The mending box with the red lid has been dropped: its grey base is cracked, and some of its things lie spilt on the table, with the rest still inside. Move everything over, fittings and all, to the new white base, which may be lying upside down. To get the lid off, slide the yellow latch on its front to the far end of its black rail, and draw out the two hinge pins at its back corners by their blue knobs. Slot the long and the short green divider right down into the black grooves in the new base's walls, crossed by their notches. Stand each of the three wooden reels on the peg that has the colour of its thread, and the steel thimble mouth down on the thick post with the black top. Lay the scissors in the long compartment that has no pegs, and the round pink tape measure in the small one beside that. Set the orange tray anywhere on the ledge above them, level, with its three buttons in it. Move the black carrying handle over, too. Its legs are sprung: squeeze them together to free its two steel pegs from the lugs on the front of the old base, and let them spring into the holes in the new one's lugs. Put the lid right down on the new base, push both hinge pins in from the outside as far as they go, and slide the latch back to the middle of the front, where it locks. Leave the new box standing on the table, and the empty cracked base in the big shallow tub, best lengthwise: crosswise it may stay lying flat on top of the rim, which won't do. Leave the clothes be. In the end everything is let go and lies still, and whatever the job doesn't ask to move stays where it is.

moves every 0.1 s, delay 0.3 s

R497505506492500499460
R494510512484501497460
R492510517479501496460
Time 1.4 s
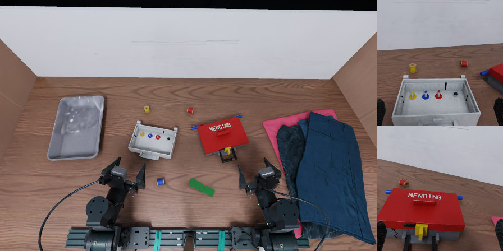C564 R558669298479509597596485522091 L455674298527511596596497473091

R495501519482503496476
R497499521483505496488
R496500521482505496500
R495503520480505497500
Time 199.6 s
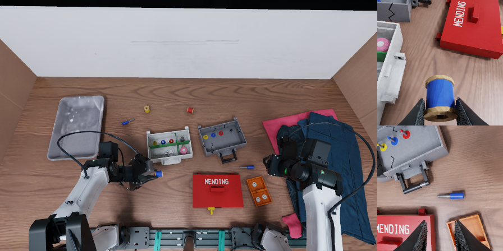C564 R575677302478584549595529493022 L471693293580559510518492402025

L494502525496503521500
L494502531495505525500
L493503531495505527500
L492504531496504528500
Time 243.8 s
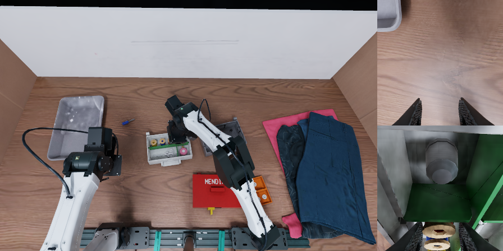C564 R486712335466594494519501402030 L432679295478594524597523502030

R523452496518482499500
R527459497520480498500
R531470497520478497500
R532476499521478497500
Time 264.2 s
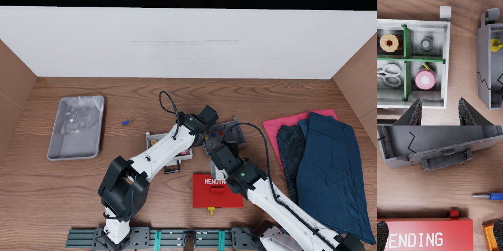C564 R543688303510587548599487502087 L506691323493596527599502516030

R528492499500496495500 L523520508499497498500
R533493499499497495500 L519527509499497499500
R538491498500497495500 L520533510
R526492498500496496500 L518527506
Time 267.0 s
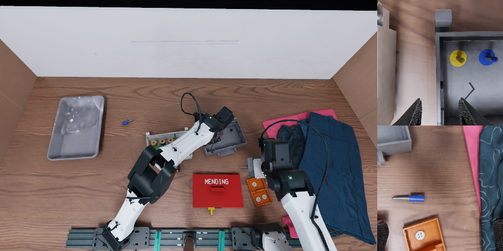C564 R575681303522585549597475500087 L522703330496596527598498521030

L501517498498498501500
L499517497498499502500
L498516497497499502500
L498514498
L498512499
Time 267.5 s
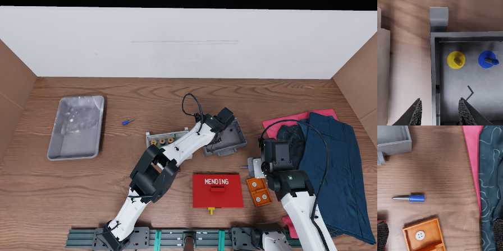C564 R575681303522585549597475500087 L523706330495596526598499522030

L498510499
L497510498498499501500
L495513497497499502500
L495512497497499502500
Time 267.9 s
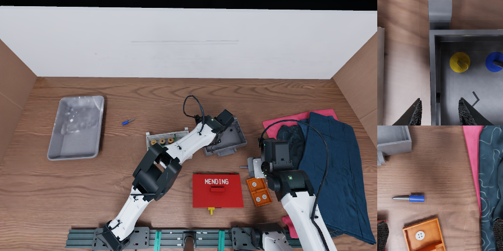C564 R575681303522585549597475500087 L523710330495597525598500522030

L496507498
L496502498
L497501499
L497501499
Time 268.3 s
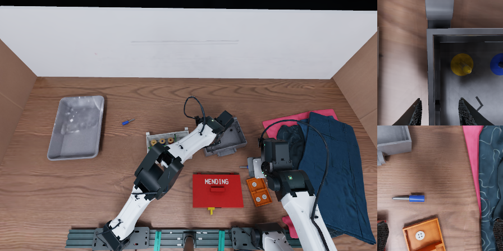C564 R575681303522585549597475500087 L523713330493597524598501522030

L497501499
L497501498
L498501498
L498501498
L499501498
L498501498
L499501498
L499501498
L499501498
L499501498
hold
L499501499
L499501499500500501470
L499500499500500501470
L499500499500501500492
L499500500500501500494
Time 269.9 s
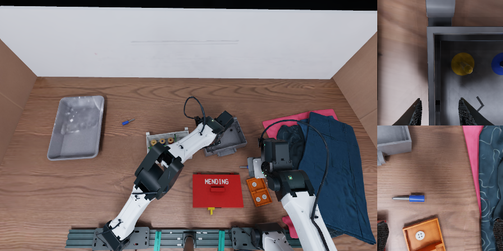C564 R575681303522585549597475500087 L523713330493597524597501523019

L499501499500501501494
L499501499500501501494
L499488499501501499494
L498475499502501498494
L499453500503501498494
L501431501503501498494
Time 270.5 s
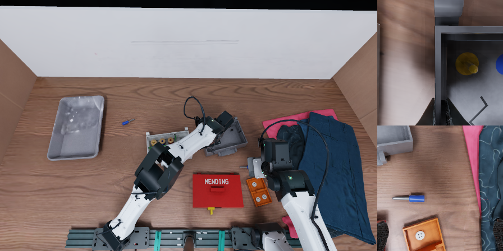C564 R575681303522585549597475500087 L523713330493597524597501523007

L491425506505495496494
L485425514510490492494
L475435517512485491494
L465445516512482491494
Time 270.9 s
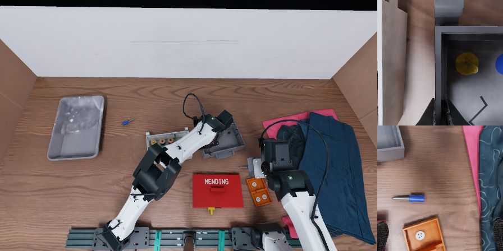C564 R575681303522585549597475500087 L518708325487598517597509522007

L459459512510481494494
L458470509509483495494
L460473510510484496494
L459471510510485496494
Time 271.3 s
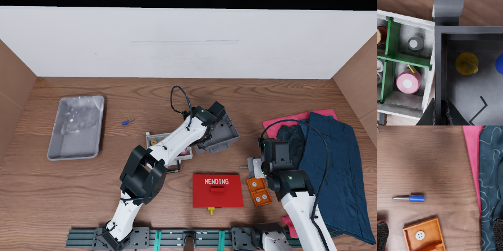C564 R575681303522585549597475500087 L507696326487598517593506536007

L474469512511488496494
L473469513511488496494
L469471512511488496494
L461472510510486496494
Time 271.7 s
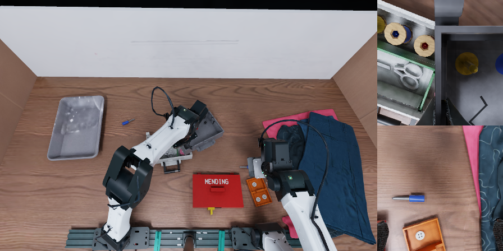C564 R575681303522585549597475500087 L495697326484598515588507547007

L471472512510489496494
L472472512511489496494
L469473511511488497494
L461474509510487498494
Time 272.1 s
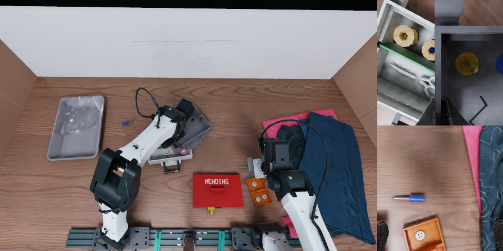C564 R575681303522585549597475500087 L482695326482597513581507558007

L471474512510489498494
L471475512511489498494
L467476511511488498494
L460475509510487498494
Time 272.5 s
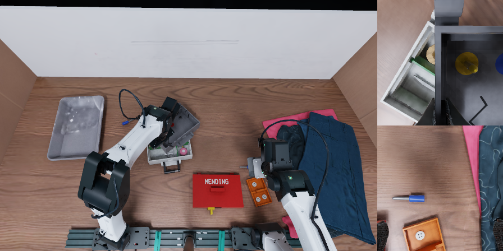C564 R575681303522585549597475500087 L473695326481597512575506566007

L469475511510489498494
L470475512511490499494
L467476511511490499494
L460477510510488499494
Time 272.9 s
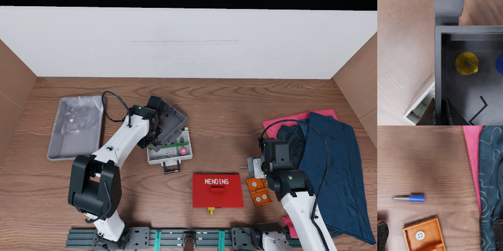C564 R575681303522585549597475500087 L462694326479597511567506574007

L469476511510490500494
L470477511510491500494
L466477510510491500494
L458477509510489500494
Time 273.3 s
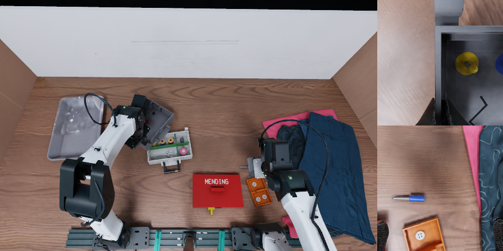C564 R575681303522585549597475500087 L449694326478597509556505582007

L467477510510491500494
L469477510510492501494
L466477510509492501494
L458477510509490501494
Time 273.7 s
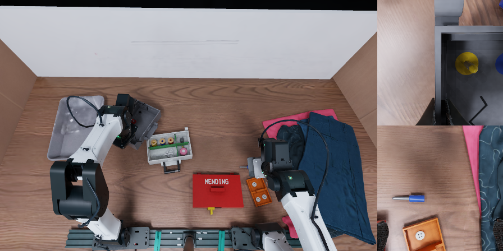C564 R575681303522585549597475500087 L439694326478597507548505587007

L467477511509492501494
L468476513510492502494
L464476515510491502494
L456476516510489502494
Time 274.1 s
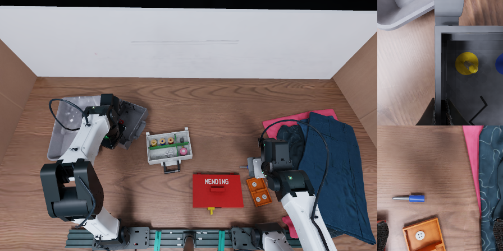C564 R575681303522585549597475500087 L427694325477597504537505593007

L464476518510491502494
L465479517509492502494
L462482516507491502494
L454483515507489502494
